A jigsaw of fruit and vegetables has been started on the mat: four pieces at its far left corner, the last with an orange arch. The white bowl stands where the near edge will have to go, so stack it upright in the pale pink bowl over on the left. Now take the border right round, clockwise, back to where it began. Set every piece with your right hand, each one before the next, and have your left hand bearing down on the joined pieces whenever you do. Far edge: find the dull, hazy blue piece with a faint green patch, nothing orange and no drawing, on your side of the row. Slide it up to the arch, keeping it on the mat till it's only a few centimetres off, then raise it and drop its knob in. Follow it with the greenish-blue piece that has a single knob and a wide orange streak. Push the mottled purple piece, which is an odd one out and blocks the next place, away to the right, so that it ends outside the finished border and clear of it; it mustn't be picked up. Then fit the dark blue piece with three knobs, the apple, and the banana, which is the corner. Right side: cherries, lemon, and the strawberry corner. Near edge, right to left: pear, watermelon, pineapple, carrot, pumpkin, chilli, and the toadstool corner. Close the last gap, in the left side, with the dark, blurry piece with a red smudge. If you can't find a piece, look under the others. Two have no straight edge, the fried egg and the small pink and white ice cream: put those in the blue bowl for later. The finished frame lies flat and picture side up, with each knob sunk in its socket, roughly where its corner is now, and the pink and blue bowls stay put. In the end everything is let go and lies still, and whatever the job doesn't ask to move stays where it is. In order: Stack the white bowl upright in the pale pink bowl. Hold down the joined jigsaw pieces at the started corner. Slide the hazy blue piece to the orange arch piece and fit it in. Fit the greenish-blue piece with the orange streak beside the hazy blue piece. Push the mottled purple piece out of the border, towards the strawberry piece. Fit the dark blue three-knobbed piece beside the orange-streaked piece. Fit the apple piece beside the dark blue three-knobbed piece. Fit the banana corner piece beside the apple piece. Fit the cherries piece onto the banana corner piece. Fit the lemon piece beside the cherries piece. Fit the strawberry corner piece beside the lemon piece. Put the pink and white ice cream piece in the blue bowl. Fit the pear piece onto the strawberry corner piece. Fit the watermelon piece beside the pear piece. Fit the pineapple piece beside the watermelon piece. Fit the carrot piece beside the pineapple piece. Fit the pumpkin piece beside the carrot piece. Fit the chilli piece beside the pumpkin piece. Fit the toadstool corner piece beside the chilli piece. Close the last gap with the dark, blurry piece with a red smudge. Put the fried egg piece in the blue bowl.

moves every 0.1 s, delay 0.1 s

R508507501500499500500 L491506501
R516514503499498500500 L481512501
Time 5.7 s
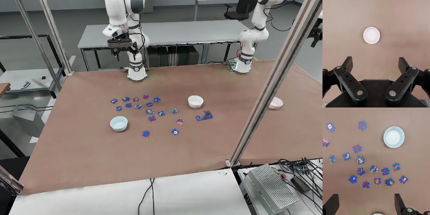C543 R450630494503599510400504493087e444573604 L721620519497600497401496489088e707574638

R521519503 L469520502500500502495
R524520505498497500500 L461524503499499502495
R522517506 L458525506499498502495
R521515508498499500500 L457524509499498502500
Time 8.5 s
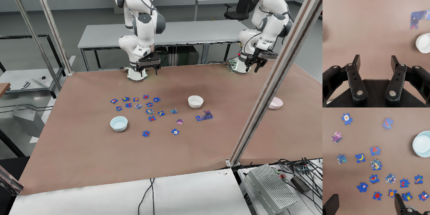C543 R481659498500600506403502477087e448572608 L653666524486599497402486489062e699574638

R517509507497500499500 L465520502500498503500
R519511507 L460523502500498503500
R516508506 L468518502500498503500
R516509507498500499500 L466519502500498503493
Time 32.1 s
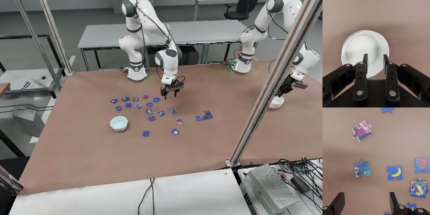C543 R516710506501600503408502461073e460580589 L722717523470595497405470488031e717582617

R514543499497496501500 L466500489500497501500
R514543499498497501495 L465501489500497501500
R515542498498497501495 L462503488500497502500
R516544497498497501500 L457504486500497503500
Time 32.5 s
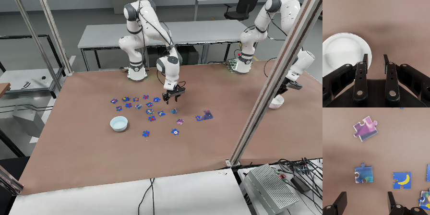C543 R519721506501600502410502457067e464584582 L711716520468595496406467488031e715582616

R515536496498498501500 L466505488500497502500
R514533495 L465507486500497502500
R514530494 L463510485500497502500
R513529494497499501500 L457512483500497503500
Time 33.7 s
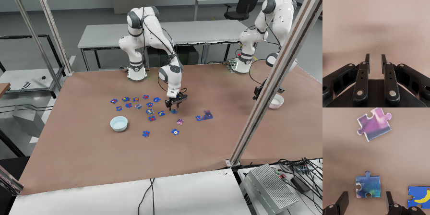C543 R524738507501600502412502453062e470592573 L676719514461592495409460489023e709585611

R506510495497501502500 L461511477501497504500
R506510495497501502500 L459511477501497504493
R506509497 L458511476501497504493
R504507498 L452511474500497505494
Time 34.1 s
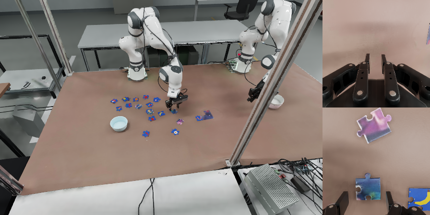C543 R525739507500600500411500454062e470592573 L665720512458591495410458489020e707587607

R501504498 L460511477500497504500
R499500498 L458512477500497504500
R498498498 L457512476500497505500
R499497500 L451512475500497505500
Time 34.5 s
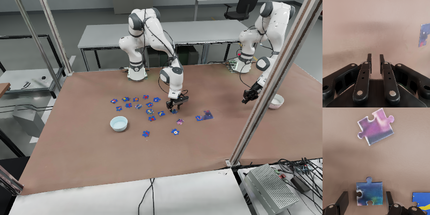C543 R526741506500600500411500454062e472594572 L654722509456590494411456490016e704590603

R499498501 L460510477500497505500
R499498502 L458511477501496505493
R499498502 L456511476501496505493
R499498502 L451511475501496505493
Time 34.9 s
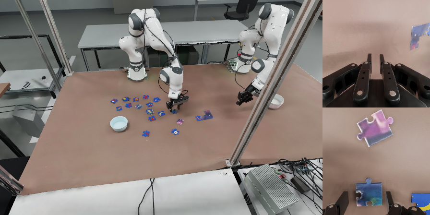C543 R526741506500600499411499454062e472594572 L643723506453588494412453490013e702594599

R499498502 L458511477500497505500
R499498502 L457512477500497505500
R499498502 L455512476500497505500
R499498502 L450512475501496505500
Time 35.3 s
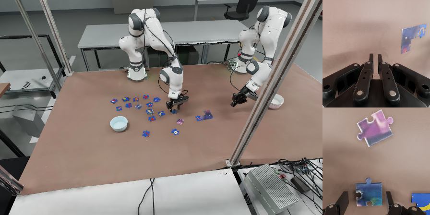C543 R526741506500600499411499454062e472594572 L632725503451587494414450491010e698598595

R499498502 L459511477501496505500
R499498502 L457512477501496505493
R499498502 L456512476500496505493
R499499502 L451512475500496505494
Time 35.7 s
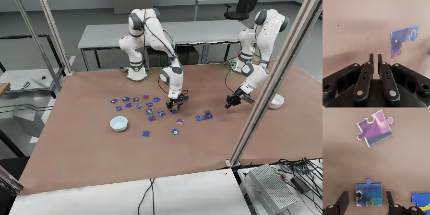C543 R526741506500600499411499454062e472594572 L620726500448585494415448490006e694603591

R499499502 L459511477500497504500
R499500503 L458515477501497504500
R499500503 L460518477501497504500
R498500503 L461520476501496503490
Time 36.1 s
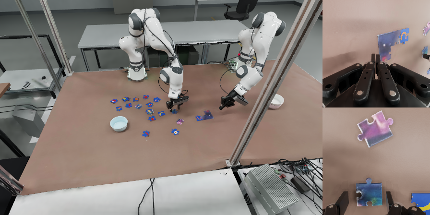C543 R526740506500600499411499454062e472594572 L608727497445583493417445491003e690608588

R498500502 L472518479501496502498
L477520480500497501498
L481521481500497500500
L483521481500497500500
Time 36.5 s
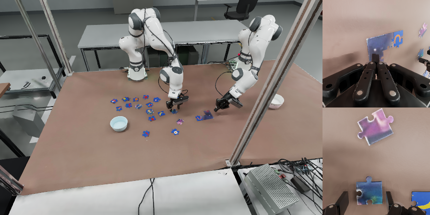C543 R525740506500600500411499454062e472593572 L599730495443582493419443490000e686614585

L484520482500497500500
L487519483500497500500
L489517483500497499500
L491516484500497499500
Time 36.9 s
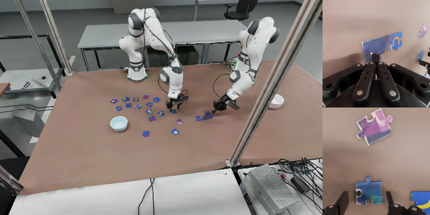C543 R525740506500600500411499454062e471593572 L595733494443582493419442490000e683618584

L491516484500497499500
L491516485501497499500
L492516486501496499500
L494514487501497499500
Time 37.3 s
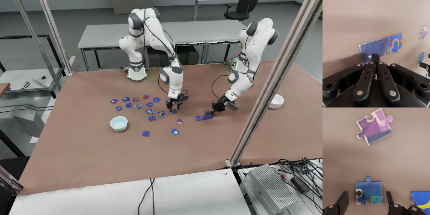C543 R525740506500600500411500454062e471593572 L593735493443582493419442490000e682620583

L496513488501497500500
L498511488
L499510488500497499500
L499510488
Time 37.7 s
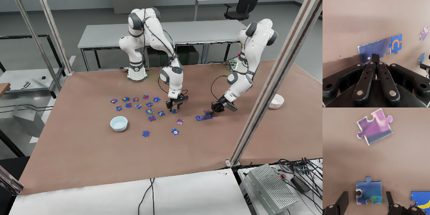C543 R525740506500600500411500454062e471593572 L592736493443582493419442490000e681621583

L499510488
L499509489
L499507492
L498503495
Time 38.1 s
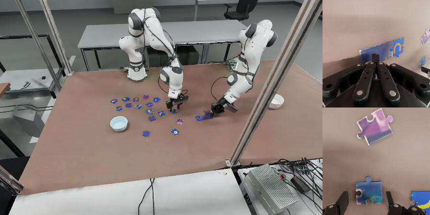C543 R525740506500600500411500454062e471593572 L592738491444582492419443488000e681623582

L498500498
L499497500
L500497501
L501498502
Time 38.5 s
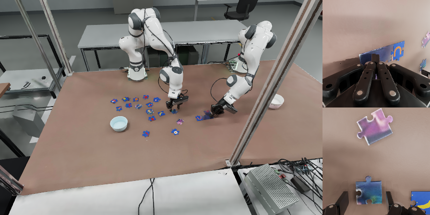C543 R525740506500600500411500454062e471593572 L591739490443582491419443488000e680625582

L502499502
L502499502
L502499502
L502499502
L502499502
L502499502
L502499502
L502499502
L502499502
L502499502
L502499502
L502499503
L502499502
L501500502
hold
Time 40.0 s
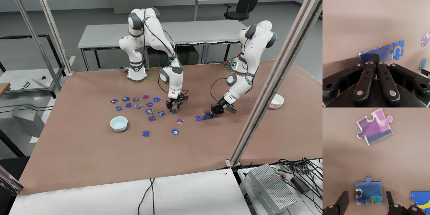C543 R525740506500600500411500454062e471593572 L592739490444582492419443488000e680625582

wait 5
R501502500 L500502500
R501503500 L500504501
R501505500 L501506502
R501507499 L500507502
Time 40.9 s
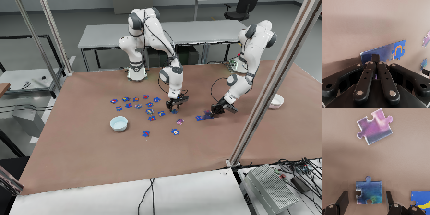C543 R525740506500600500411499454062e471593572 L592739490444583492418443488000e680624582

R501509499 L500507502
R501510499 L499506502
R501510499 L499506501
R502509498 L498505501
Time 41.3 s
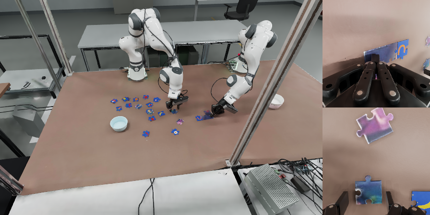C543 R525741507499600500411499454062e472594572 L593741491445583492418444487000e680624582

R503508497 L498505500
R503507496 L498506501
R503506495 L498506501
R503506495 L498506501
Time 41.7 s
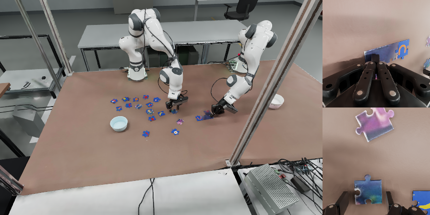C543 R525742507499600501411499454062e472594571 L593741491445583491418444487000e681624582

R503505495 L498506501
R503505495 L498506501
R502504496 L498506500
R502502496 L498506500
R501501496 L498505500
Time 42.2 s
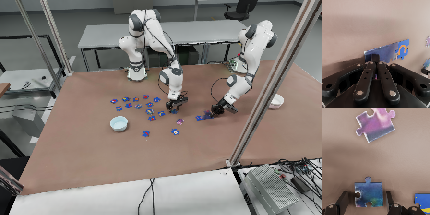C543 R525744507500600500411500454062e472595571 L593741491444583491418444487000e681624582

R501499497 L498505500
R501499498 L498505500
L498505500
L498505500
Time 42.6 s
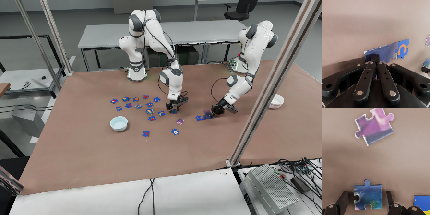C543 R525744506500600500411500454062e472595570 L593741491444582491419443488000e681625581

L498505500
L498505500
R500500501501499500493 L498505500
R500500501501499500493 L498505500
R500500501501499500487 L498505500
R500500501501499500493 L498505500
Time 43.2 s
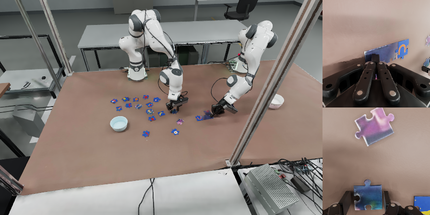C543 R525744506500600499411500454055e472595570 L593741491444582491419443488000e681625581

R500500501501499500487 L498505500
R499499503501499500493 L498505500
R498499503501499500460 L498505500
R497500503501500500460 L498505500
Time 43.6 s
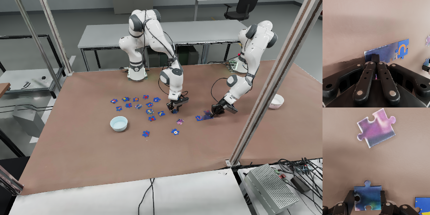C543 R526743505500600499411500454044e472595570 L593741491444582491419443488000e681625581

R497500503501500500460 L498505500
R497500503501500500460 L498505500
R497500503 L498505500
R497500503 L498505500
R497500503 L498505500
R497500503 L498505500
R497500503 L498505500
R497500503 L498505500
R502498502499495499490 L498505500
R507497501496491498490 L498505500
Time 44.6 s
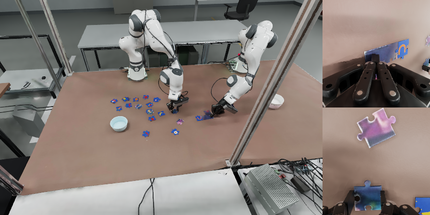C543 R526743505500600499411500454044e472595570 L593741491444582491419443488000e681625581

R511497500496487497490 L498505500
R516497499496485497490 L498505500
R519497497497484497490 L498505500
R521497495497483497490 L498505500
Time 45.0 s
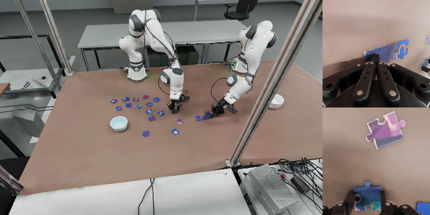C543 R528743506501600498417500444044e473595570 L593741491444582491419443488000e681625581

R522497491497483497490 L498505500
R523498487497483497490 L498505500
R524499485498483498490 L498505500
R524501485498483498490 L498505500
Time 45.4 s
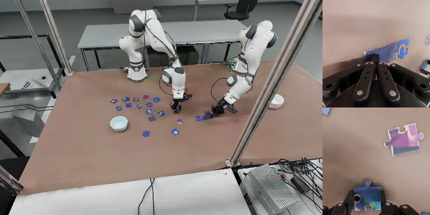C543 R532742506502600497427500432044e473596570 L593741491444582491419443488000e681625581

R524501485499482498490 L498505500
R523501485499482499490 L498505500
R523501484499482499490 L498505500
R523500484499482499490 L498505500
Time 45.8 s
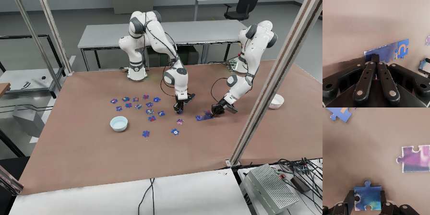C543 R536742504503600498439500421044e473598568 L593741491444582491419443488000e681625581

R523500484499482498490 L498505500
R522500484500482498490 L498505500
R521500483500482498490 L498505500
R521500482499482499490 L498505500
